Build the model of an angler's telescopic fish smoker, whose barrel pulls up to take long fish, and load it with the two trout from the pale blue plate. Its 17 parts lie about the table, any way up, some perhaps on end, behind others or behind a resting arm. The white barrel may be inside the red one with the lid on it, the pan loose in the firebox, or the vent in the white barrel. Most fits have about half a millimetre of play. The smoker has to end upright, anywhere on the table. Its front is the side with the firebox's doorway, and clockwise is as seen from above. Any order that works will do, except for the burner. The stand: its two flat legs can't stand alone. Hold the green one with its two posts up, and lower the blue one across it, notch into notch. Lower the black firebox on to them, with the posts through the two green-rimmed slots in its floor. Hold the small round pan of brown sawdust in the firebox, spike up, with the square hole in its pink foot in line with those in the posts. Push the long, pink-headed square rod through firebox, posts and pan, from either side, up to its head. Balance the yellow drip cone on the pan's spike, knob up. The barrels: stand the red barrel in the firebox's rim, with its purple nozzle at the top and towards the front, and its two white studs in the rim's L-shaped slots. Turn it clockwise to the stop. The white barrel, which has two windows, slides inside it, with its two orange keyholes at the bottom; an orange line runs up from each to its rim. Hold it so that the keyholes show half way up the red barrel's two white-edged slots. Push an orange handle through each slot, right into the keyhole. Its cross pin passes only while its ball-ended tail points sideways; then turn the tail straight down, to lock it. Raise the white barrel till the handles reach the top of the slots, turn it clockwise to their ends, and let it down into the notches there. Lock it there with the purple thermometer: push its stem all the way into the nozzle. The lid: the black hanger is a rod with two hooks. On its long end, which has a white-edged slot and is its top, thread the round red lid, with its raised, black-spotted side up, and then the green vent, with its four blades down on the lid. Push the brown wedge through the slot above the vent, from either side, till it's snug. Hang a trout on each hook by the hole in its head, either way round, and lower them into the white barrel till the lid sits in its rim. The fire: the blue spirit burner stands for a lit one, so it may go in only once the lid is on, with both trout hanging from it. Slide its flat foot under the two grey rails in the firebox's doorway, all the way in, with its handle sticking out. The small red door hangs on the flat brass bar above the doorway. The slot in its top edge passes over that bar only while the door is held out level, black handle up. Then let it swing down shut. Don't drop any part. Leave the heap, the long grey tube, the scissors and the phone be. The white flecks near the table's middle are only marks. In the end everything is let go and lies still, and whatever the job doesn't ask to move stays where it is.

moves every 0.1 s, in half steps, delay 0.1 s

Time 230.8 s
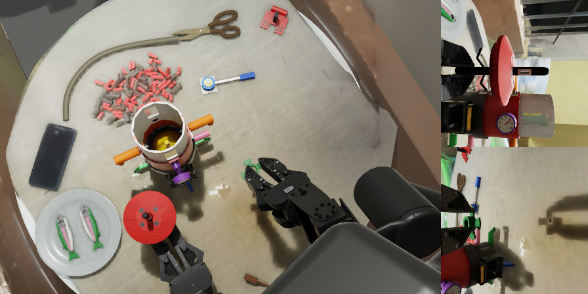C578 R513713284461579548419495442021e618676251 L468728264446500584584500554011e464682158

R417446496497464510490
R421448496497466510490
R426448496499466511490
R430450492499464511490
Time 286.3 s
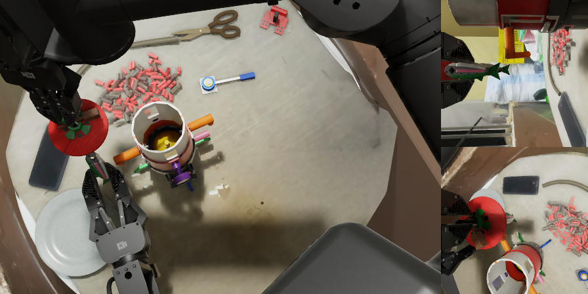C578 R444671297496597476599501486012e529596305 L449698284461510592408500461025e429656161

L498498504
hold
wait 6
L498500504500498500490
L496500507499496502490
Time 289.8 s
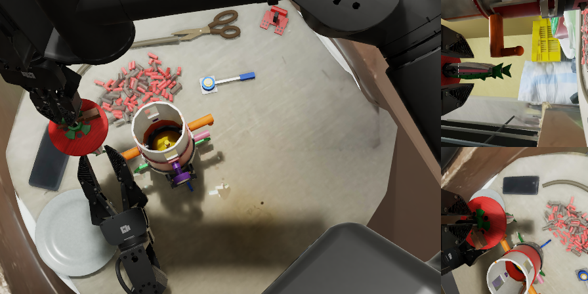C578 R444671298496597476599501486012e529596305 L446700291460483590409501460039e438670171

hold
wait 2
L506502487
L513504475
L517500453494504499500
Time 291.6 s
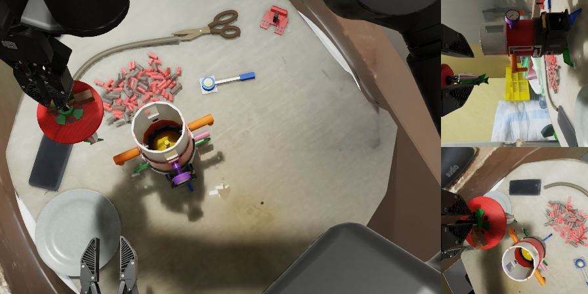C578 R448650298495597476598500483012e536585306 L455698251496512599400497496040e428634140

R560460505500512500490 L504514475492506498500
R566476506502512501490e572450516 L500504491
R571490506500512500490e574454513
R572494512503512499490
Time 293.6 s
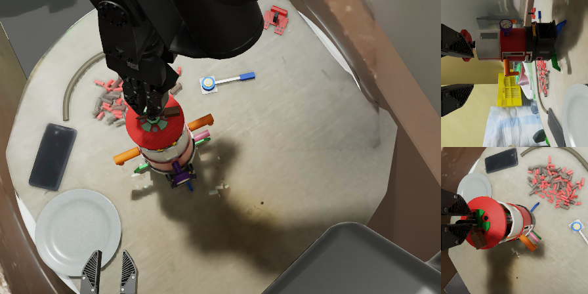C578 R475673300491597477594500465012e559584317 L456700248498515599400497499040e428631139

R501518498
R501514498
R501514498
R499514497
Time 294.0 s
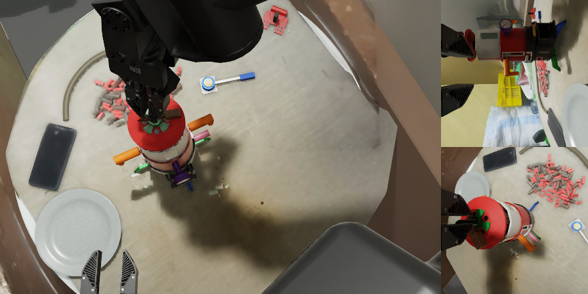C578 R475676300491597477594500465012e559585317 L456700248498515599400497499040e428631139

R501516498
R501512498
R501506498
hold
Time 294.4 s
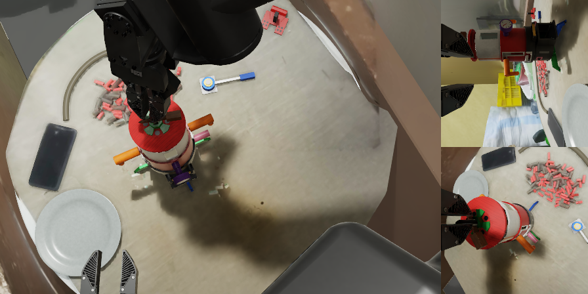C578 R475677300491597477594500465012e559586317 L456700248498515599400497499040e428631139

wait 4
R500504500
R499506502
R499506502
R496506503
R497506501
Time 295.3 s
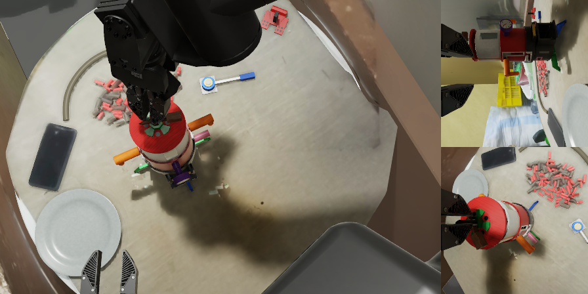C578 R475679300491597476594500466012e558587317 L456700248498515599400497499040e428631139

R499508502
R501508503
R502508501
R499508502
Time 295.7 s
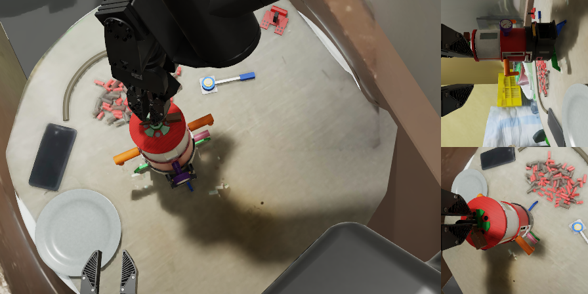C578 R475680300491597477594500466012e558587317 L456700248498515599400497499040e428631139

R500508500
R500504500
hold
hold
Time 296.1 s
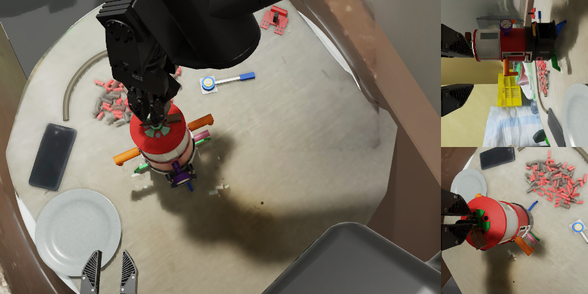C578 R475681300491597476594500466012e558588318 L456700248498515599400497499040e428631139

hold
R499500502500500500521
R499500502500500500521
R500500500500500500518
R500502500500500500508
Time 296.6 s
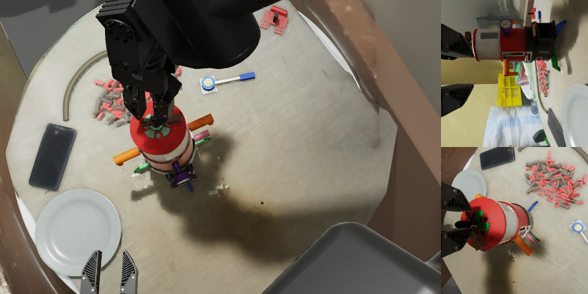C578 R474681300491597477594500466031e558588318 L456700248498515599400497499040e428631139

hold
hold
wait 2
R503486504
R504470509
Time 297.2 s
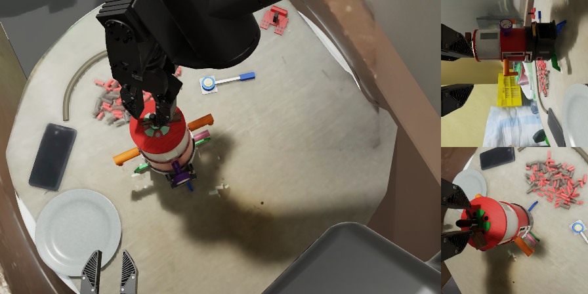C578 R475681300492597476594500466033e558587317 L456700248498515599400497499040e428631139

R512454517497498496500
R520446523494496490500
R536460531488492483500
R550478534482490478500
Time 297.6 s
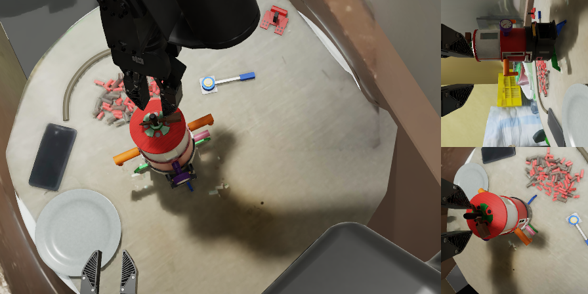C578 R481671304503595470595488472033e560587318 L456700248498515599400497499040e428631139

R562506529479500480500
R566522520479508485500
R553520511483508489500
R539532506489520499500
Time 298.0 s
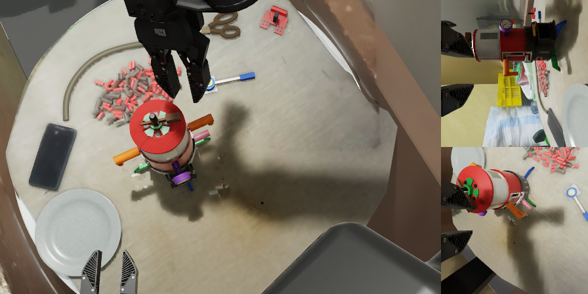C578 R492675308510590458592476470033e565590320 L456700248498515599400497499040e428631139

R537546503492532503500e553506511
R538556508493538501500e549510509
R528554516498538499500
R521554524499538497500
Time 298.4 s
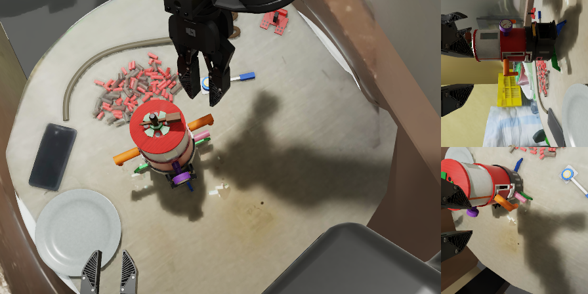C578 R498686310497589455582476448033e573593322 L456700248498515599400497499040e428631139

R520558528499538497500
R518560536502538496500
R520558537504534493500
R513542527503524495500
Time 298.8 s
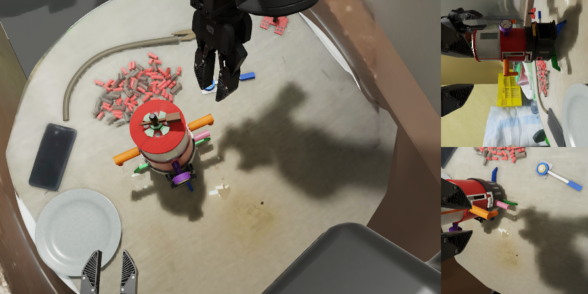C578 R501697317489590459566476429033e576597323 L456700248498515599400497499040e428631139

R514542530504522497500
R516550539506524496500
R521552539505526494500
R520552537506524496500
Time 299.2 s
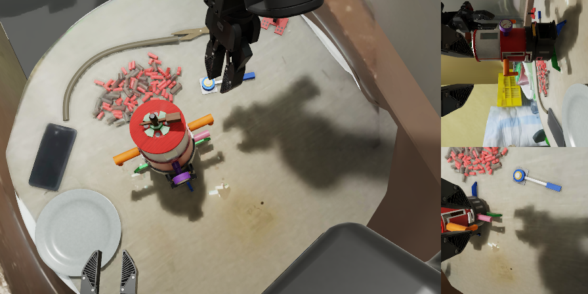C578 R503707325484593466553478418033e578602324 L456700248498515599400497499040e428631139

R521556539508522497500e515534505
R525558539506522496500
R513538524503516499500
R515538523504514500500
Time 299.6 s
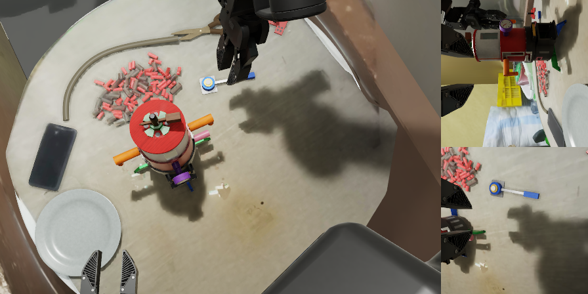C578 R507716331482594472542481411033e579607324 L456700248498515599400497499040e428631139

R518548531510516503500
R525560535510520503500
R521542521504514500500
R520540519505510503500
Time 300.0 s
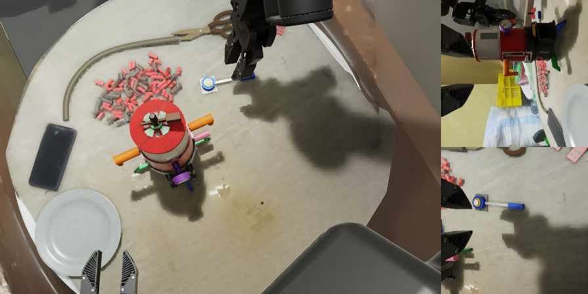C578 R510726337479596480533488406033e582611325 L456700248498515599400497499040e428631139

R517544524508512506500
R525548521507512504500
R519538516505510503500
R514530512504508502500
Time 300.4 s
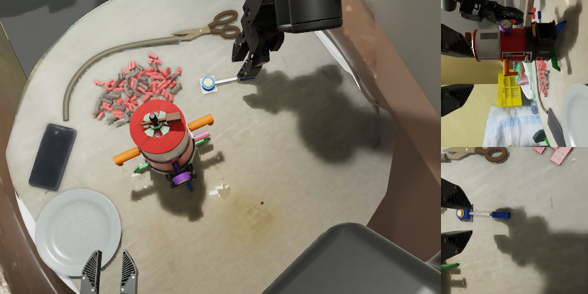C578 R513735342474596488526495404033e585616324 L456700248498515599400497499040e428631139

R513524511504506502500
R509518509503506504500
R510516507503506504500
R508512506
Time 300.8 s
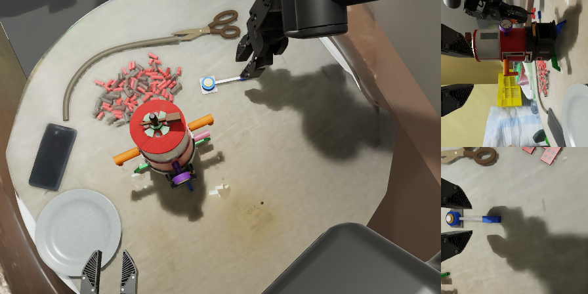C578 R515738344472596492523498403033e586618324 L456700248498515599400497499040e428631139

R505510503502502501500
R505510507502504501500
R506512505501504503500
R506510505
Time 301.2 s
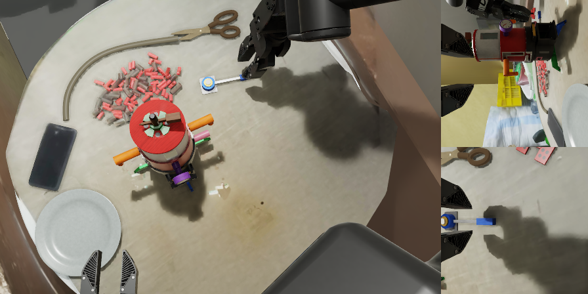C578 R515741345471595493522500402033e587619324 L456700248498515599400497499040e428631139

R504504504
R503500504
hold
hold
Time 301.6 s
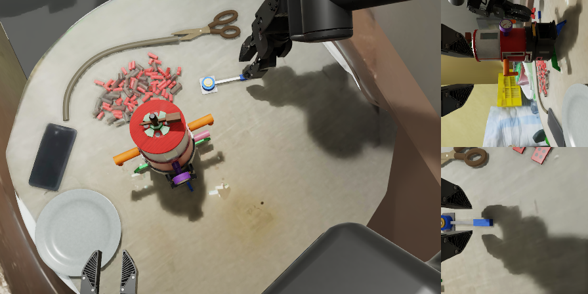C578 R516742345470595493521500402033e587620324 L456700248498515599400497499040e428631139

R504514502
R505526503
R506524501
R504520500
R504518502
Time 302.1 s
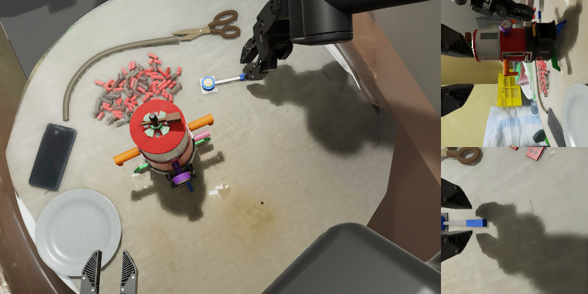C578 R517746345470595493521500402033e586622324 L456700248498515599400497499040e428631139

R504518500
R504516500
R504514500
R502512501
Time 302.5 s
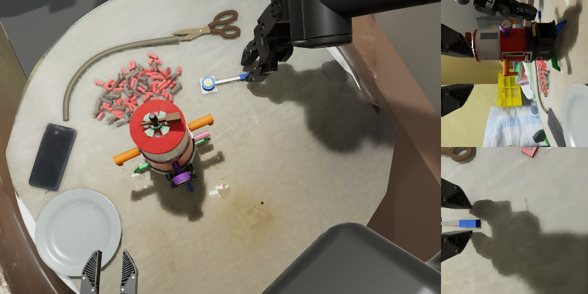C578 R518749345470595493521499402033e585624324 L456700248498515599400497499040e428631139

R500512500
R500512500
R500508500
R500504500502500501467
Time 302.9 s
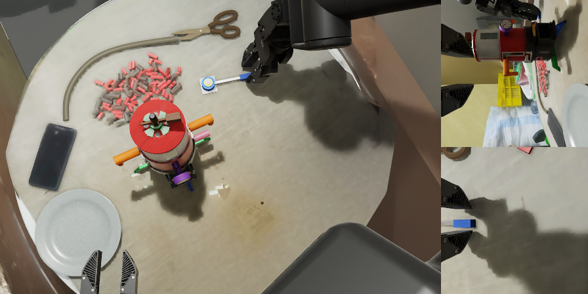C578 R518751345470595493521499402033e585625324 L456700248498515599400497499040e428631139

R499500502502500501467
R501500498500500500477
R502500501500500500489
R502500501500500500489
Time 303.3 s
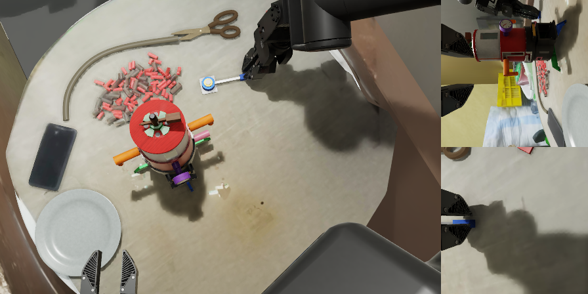C578 R518751346470595494521500402012e585624324 L456700248498515599400497499040e428631139

R502500501500500500489
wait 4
R499488497
R496478494
R484464483504508497490
R475458470507516495490
R463456457508524493490
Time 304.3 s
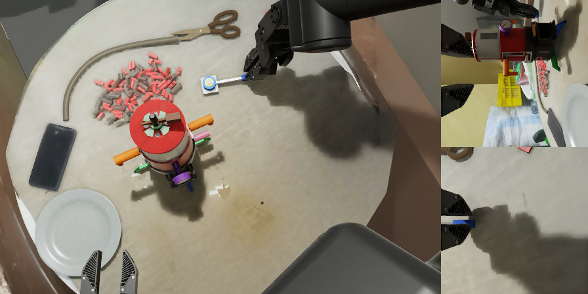C578 R516745341474597500511503401012e585622324 L456700248498515599400497499040e428631139

R463462453511530492490
R465466449510530494490
R471468450507530495490
R481472453508532493490
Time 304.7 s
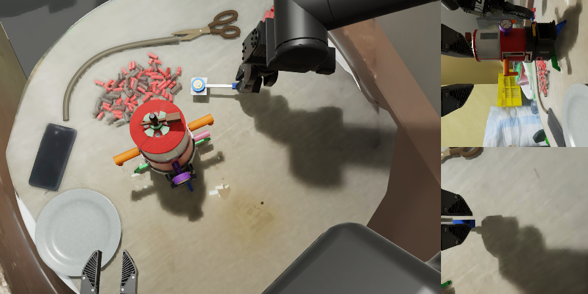C578 R512739334480597512490510401012e583621324 L456700248498515599400497499040e428631139

R484472452507534495490
R491476451506534496490e499522497
R496478451506534496490e504524497
R503480445504534497490
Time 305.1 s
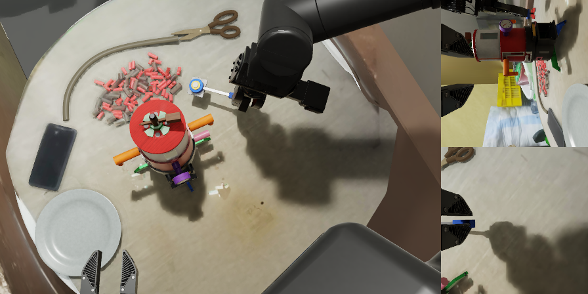C578 R511734325489597522465517408012e582623324 L456700248498515599400497499040e428631139

R506480443505534498490
R513482439505534498490
R517486430504534497490
R521488428504534497490
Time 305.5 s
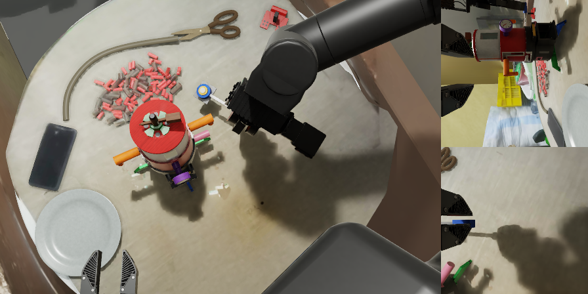C578 R514730314498596529442523422012e584628323 L456700248498515599400497499040e428631139

R521492423501532498490
R516496441500520500490e509534491
R514498440499516502490e507536490
R515498434499522502490
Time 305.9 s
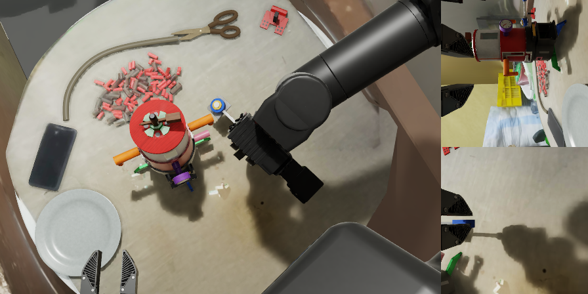C578 R517728302504595531428524435012e584634321 L456700248498515599400497499040e428631139

R517500426500522500490
R512504423499518502490
R508508417498514504490
R508510417498514504490
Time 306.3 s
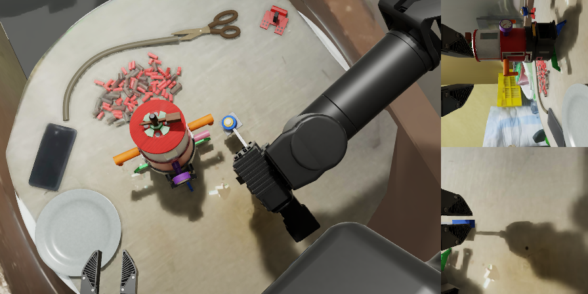C578 R520729289507595532419524447012e583642319 L456700248498515599400497499040e428631139

R506508443497508501490
R496512446496506503490e464520491
R483516440499508506490e451526487
R482518424498506508490
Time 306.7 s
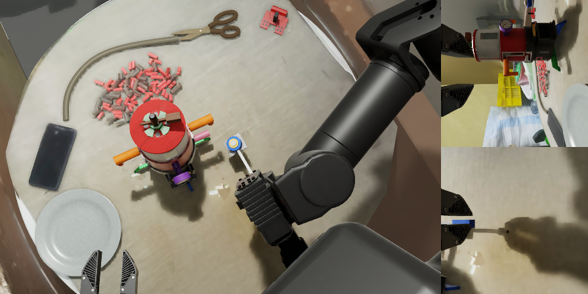C578 R518731275505595530413519454012e577649315 L456700248498515599400497499040e428631139

R494512450
R483516458498502504490
R462520456500504509490e445522479
R453526441496502512490e436526472
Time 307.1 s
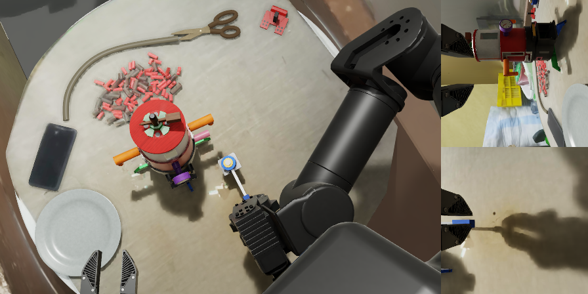C578 R513735266501596529411514457012e569655311 L456700248498515599400497499040e428631139

R472514466499500506490
R468514475499500506490
R456516476498500508490
R453516474497500510490e456504485
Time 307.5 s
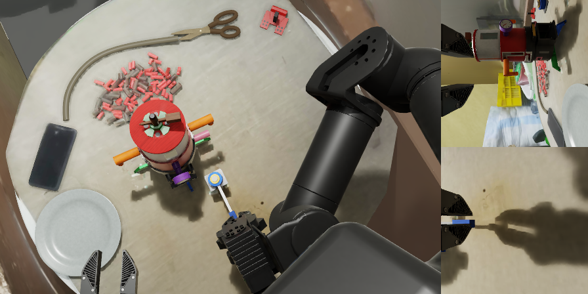C578 R507738261497596528411510456012e562658308 L456700248498515599400497499040e428631139

R461512480498500508490e461498489
R472508488502500505490
R477508493500500504490
R479508492
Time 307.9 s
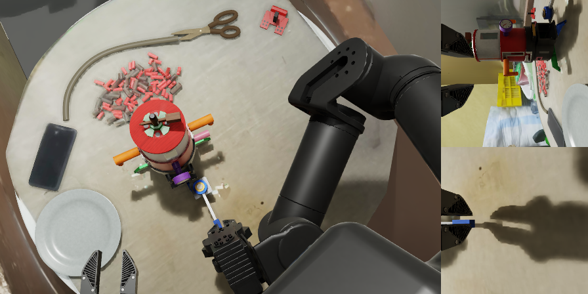C578 R500741258492596528410505457012e556659306 L456700248498515599400497499040e428631139

R483504494499500502490
R484502492e479492496
R486504493498500504490e479492498
R484502496
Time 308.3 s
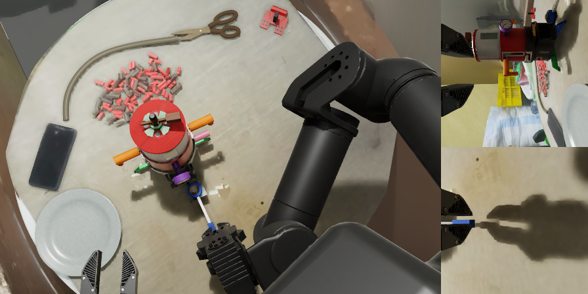C578 R497742257490596527410503457012e554659305 L456700248498515599400497499040e428631139

R487502498
R488502496501500503490
R490500497
R497500496
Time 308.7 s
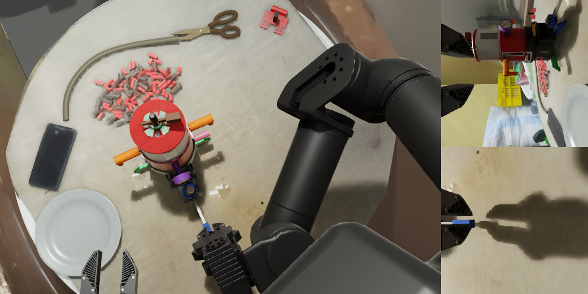C578 R496742257489596527410502457012e552658304 L456700248498515599400497499040e428631139

hold
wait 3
R496500503
R494502508
R494502513499500502490
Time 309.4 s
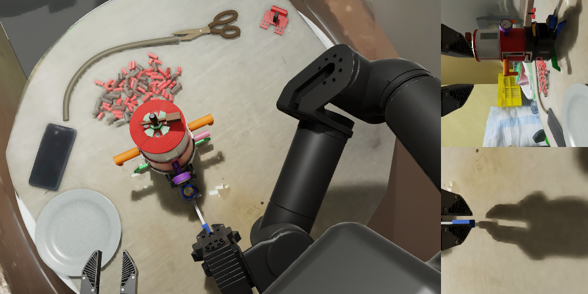C578 R495742257488596527410501457012e552658305 L456700248498515599400497499040e428631139

R494502517
R496504516
R495504511
R496502513
